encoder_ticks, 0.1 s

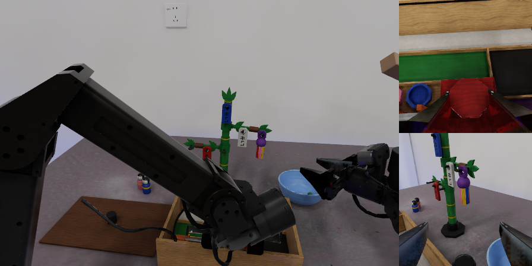R joints -5 96 32 63 -55 1, 389 -192 171, 64 77 -4, 77 -64 -5, 75. L joints -68 106 65 -26 -42 -59, 254 -19 65, 70 -1 -71, -1 -100 0, 38. Camera -195 -17 478, 92 14 -38, 15 -99 0
1996,3143,2411,2766,1419,2057,75,1271,3259,2785,1753,1572,1380,38

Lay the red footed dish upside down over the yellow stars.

1996,3143,2411,2766,1419,2057,76,1271,3259,2784,1755,1572,1380,29
